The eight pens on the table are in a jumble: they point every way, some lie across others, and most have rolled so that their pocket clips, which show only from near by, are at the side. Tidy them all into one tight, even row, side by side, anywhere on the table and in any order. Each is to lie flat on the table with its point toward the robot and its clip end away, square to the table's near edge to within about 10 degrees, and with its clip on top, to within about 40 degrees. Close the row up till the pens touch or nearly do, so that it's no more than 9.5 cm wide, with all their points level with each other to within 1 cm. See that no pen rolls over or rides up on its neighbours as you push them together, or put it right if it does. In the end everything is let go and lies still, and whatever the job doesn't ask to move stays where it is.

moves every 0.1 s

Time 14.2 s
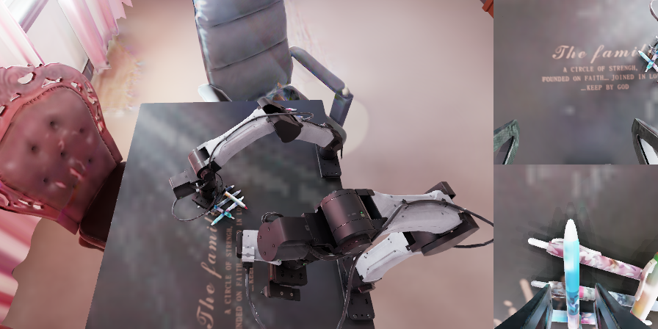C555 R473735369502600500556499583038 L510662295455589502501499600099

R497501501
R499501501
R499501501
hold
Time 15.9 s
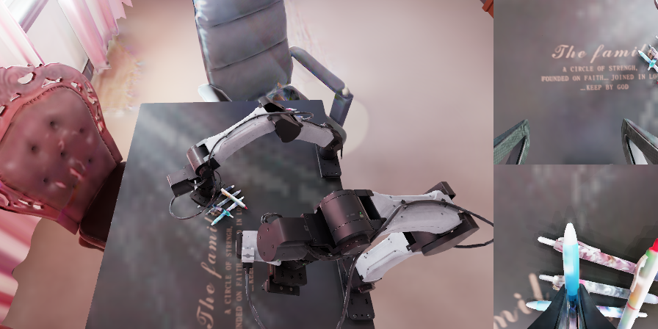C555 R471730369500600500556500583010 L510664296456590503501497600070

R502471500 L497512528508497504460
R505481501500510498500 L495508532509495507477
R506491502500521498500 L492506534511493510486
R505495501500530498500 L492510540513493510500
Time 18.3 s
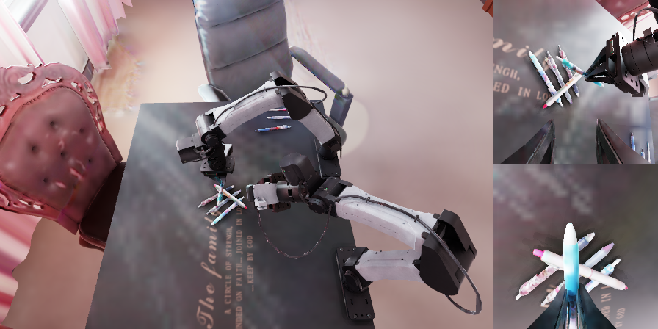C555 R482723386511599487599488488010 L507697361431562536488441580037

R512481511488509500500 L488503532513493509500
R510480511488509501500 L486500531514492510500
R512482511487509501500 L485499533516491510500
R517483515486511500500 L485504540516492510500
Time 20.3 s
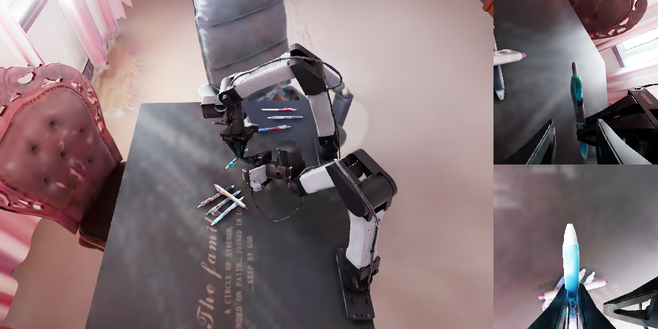C555 R496720410509589456586470458010 L498714396416535541491415552037

R506485495495500502500 L497492509504499503500
R506485494495499502500 L497491507504499503500
R505485494496499502500 L497492506503499503500
R505486494496499502500 L497493505503499502500
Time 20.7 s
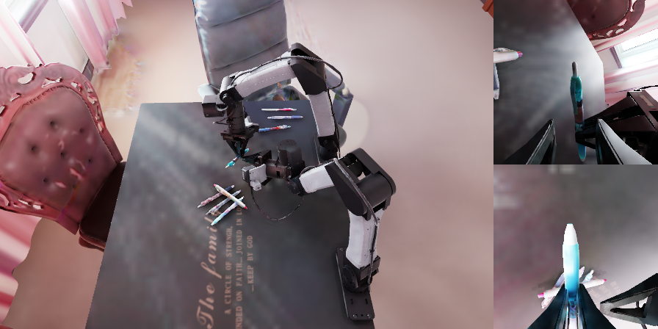C555 R496719410509589455586470458010 L497714397415533541491414551037

R505488495496500501500 L498494505502499502500
R504493496 L499495505
R503498498 L499497503
hold
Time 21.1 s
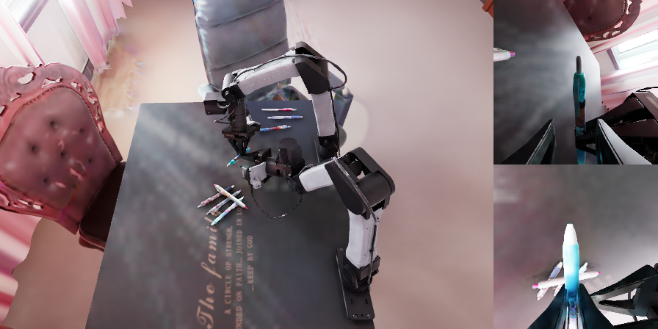C555 R497716408508587452586470459010 L497712398414531541492413550037

hold
hold
hold
L492495494497498494500
L484489488493495489500
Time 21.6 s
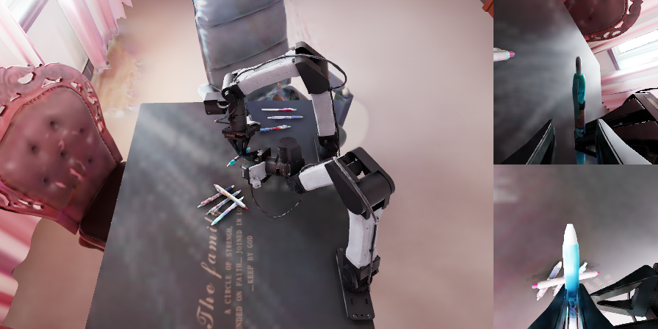C555 R497716408508587452586469459010 L496712399415533540490414550037

L483491490490493484500
L486494491488492481500
L490507493487493480500
L491516493486493480500
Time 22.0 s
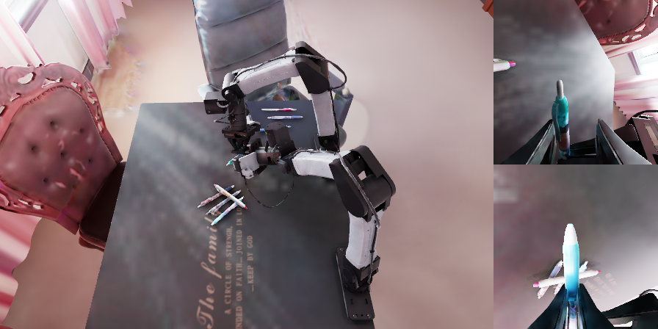C555 R497716409507587451586470459010 L491708400418548530474421556037

L493515492490494485500
R502501500 L496514491493496490500
R502501500 L501511489496498493500
L502510490497499495500
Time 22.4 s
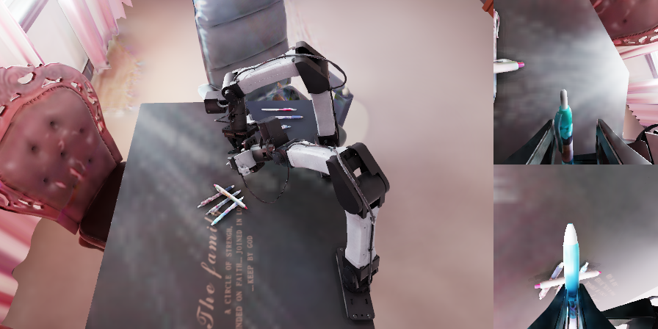C555 R497716409508587452585469458010 L489710400421556524467426559037

L501508491497500496500
L501507492498500496500
L501506493498500497500
L501504496
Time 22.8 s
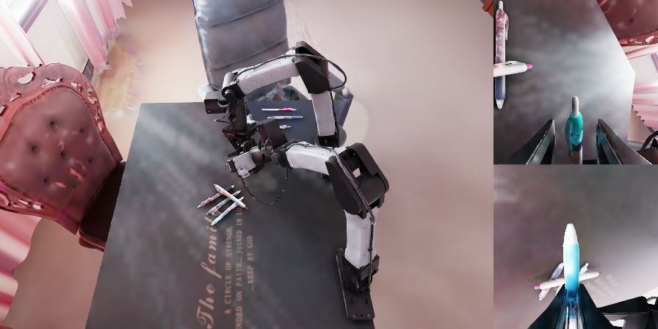C555 R497716409508587452585469458010 L489712398422558523464428560037

L502502498499500499470
L501500499500500500470
L501500499500500500486
hold
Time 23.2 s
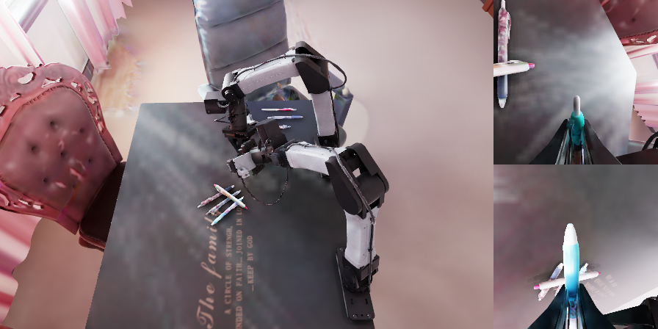C555 R497716409508587452585469458010 L489712398422559523464429560012

hold
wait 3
R499501500500500501516
R499501500500500501516
R499501500500500501511
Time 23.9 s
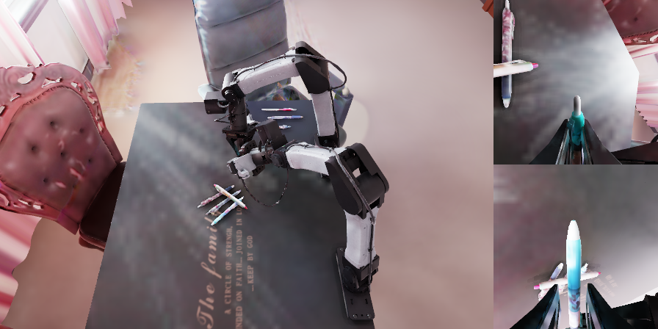C555 R497716409508587452586469458025 L489713397423560522463430561012

L499496501
L499495502
L499495502
R499490505 L499495502
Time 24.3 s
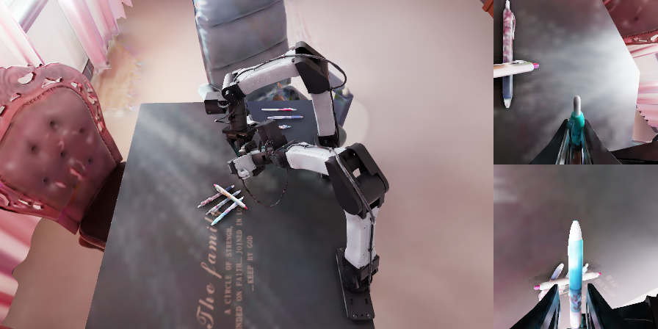C555 R497717409508587452586470458025 L489713397423560522463430561012

R498480510 L499495502
R497468517 L499496502
R496459521 L499496502
R508470531503498500513 L504495497499502498490
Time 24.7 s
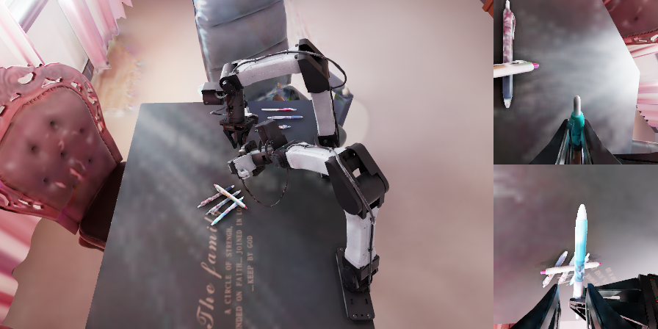C555 R495709413505588452587473459028 L490713397423560522463430561012

R522484536506495499513 L510494493497505496490
R525495528505494497507 L510495493497504496490
R527497530507493499500 L514498488495506494490
R529497532508491502500 L518506483492508490490
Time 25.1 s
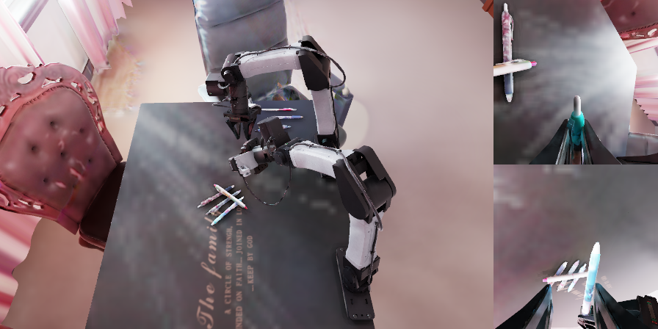C555 R500708422508589456589473462037 L492709396426562526465431564012

R532498537509491503500 L522511479489510488490
R533499542510490504500 L523511477488510487490
R532502541511489504500 L524512477488511487490
R531504540511488504500 L524515478488511486490
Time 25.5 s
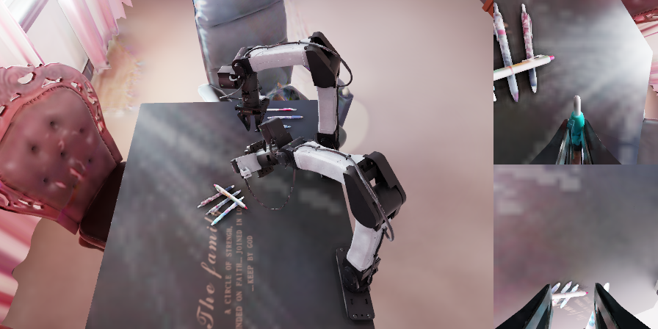C555 R509710433509592463592478467037 L497708391435571527465440572012

R530507540512488505500 L524517477487511486490
R528508541513488507500 L523517478487511486490
R527509541513488507500 L523517478488511486490
R525509542513488507500 L522516479488511486490
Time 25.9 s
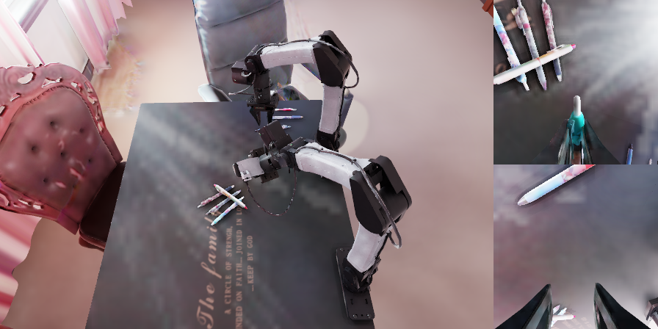C555 R519714443509595472595483475037 L503710385446580525467452581012

R524510543513487507500 L521515480489511486490
R524511542513487507500 L521514480489511487490
R525511542514487507500 L519513482490511487490
R524510543515487507500 L518512482491511488490
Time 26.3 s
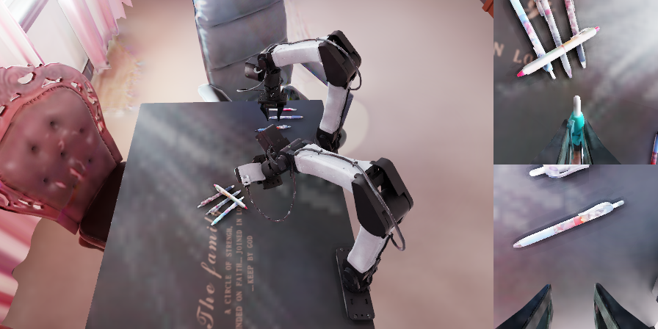C555 R529719453507598480598490483037 L508713380458588522470464588012

R523510544515487506500 L517511483491511488490
R523509545515487506500 L517511484491511488490
R523509546515487506500 L517511485491510488490
R523508545515487506500 L516511485492510489490
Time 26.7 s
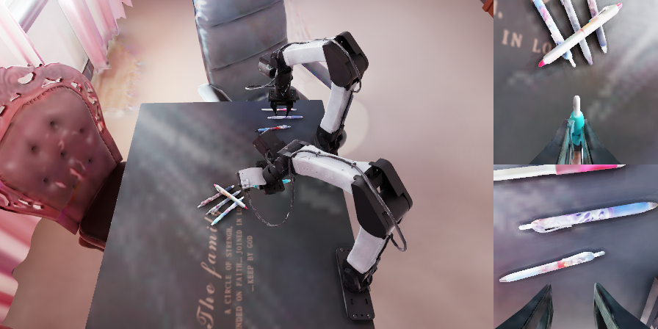C555 R537723464504599490599495491037 L512716375469593518476474594012

R514503535512466506500 L517515483491511487490
R505498524509446505500 L519520480489512486490
R499495516507430505500 L520524479488512485490
R498494511505425504500 L521527479488512484490
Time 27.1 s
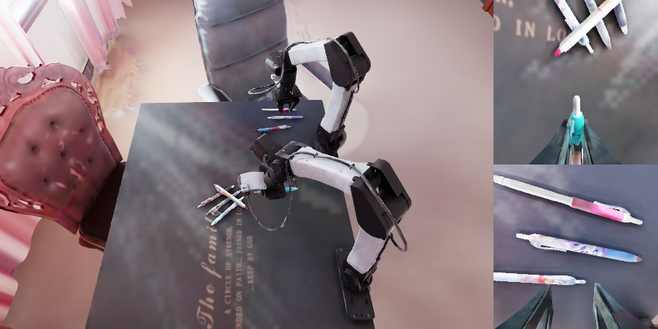C555 R540725469502600495593500537037 L516718370480597514485483597012

R499494509505442503500 L517525484490509487490
R499494508504447502500 L517524484490508488490
R499494508504452502500 L516523485491507489490
R499494508504454502500 L516524485491506489490
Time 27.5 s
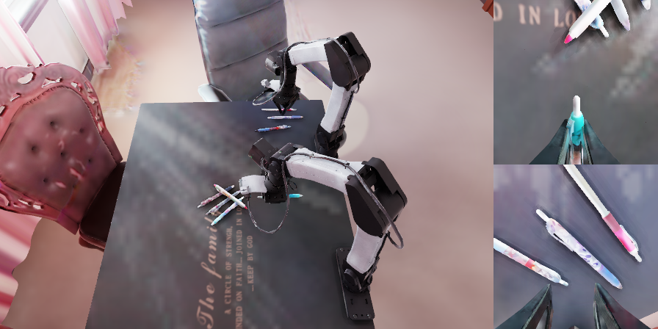C555 R541725469502600496562502579037 L518721368487599510492489599012

R499494507504461502500 L515524485491505489490
R499494507504465503500 L515524485491504490490
R498494507504467503500 L515523485492503490490
R498495507503467503500 L515523485492503490490
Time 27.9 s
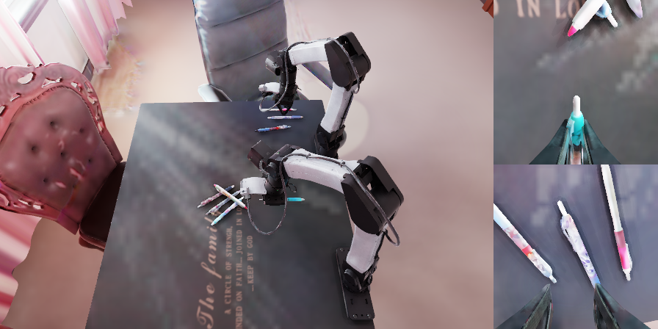C555 R541725470502600496531503595037 L520724366491599507497492600012

R499495506503467502500 L514522484492503490490
R499495506503467502500 L514522484492503490490
R499495506503476502500 L513520486492502491490
R499495506503485502500 L513518488493501492490
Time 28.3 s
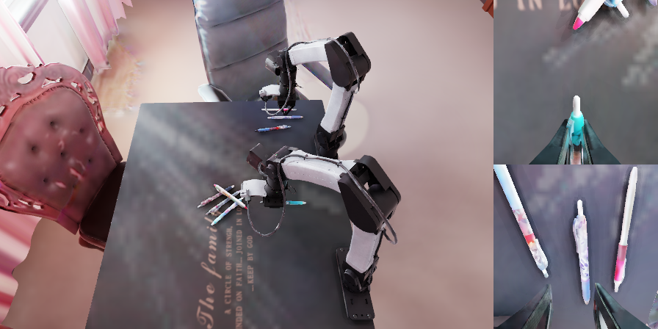C555 R541725470502600497503503600037 L521726365494600505499495600012

R499495506503493502500 L512516489494500493490
R498495505503497502500 L511515490494499493490
R498495505503499502500 L511515490495499493490
R498495506503500502500 L511514490495499493490
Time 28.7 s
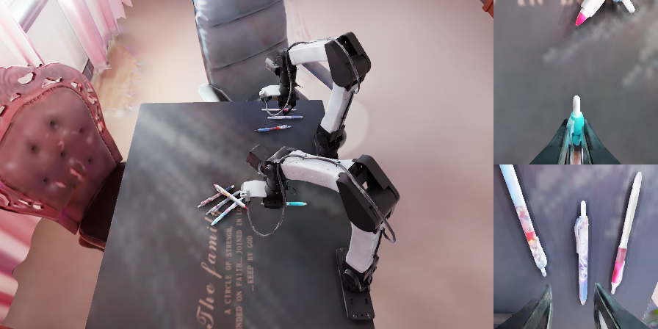C555 R541725470502600497498503600037 L521727364497600504500496600012

R499495505503500502500 L509512491495499494490
R499496504 L506507494497499496490
R499497503 L503503497
R499499501 L501501498
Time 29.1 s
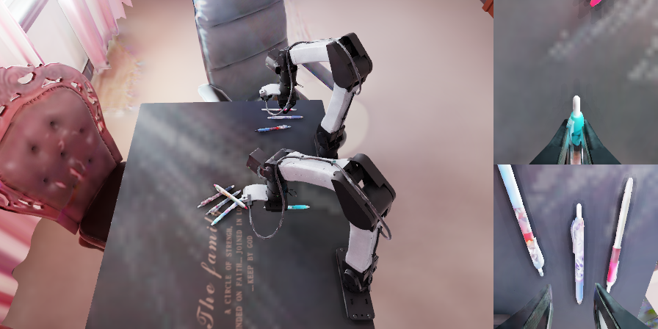C555 R540724471501600499497501600037 L523730363501600500499500600012

hold
hold
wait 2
R512508502 L500503500493500501490
R524517504 L501506499487500501490
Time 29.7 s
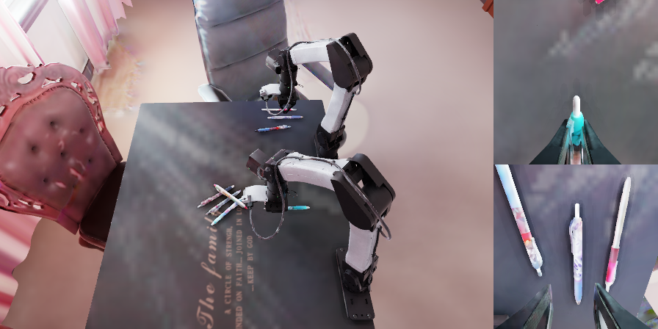C555 R542724471500600500498500600037 L524731362502600498499502600012

R528520504 L500507499485500501490
R531523503 L499506500482500502490
R530523506500497501500 L498504499481500503490
R527521505501497501500 L498503499482500503490
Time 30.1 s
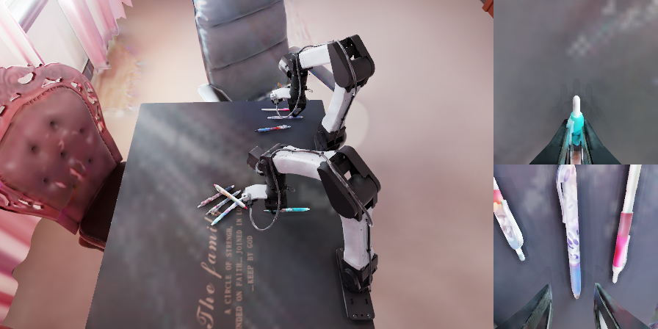C555 R553731473502600499501501600037 L524734362503598482499518598012

R516521504501496501500 L498504497487500503490
R504523502501496501500 L499503496492500503490
R499518501500496501500 L498503497495500503490
R500515498 L498504499497500502490
